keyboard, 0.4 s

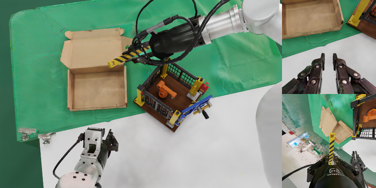R -39 659 352, -87 50 -5, 36 55 -75, 18. L -124 864 152, 6 82 57, 99 0 -11, 17. Camera 988, 0 94 33, 100 0 0

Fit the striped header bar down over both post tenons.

R> d37 f22 s18 k2 q4 l7 x18 L> x1
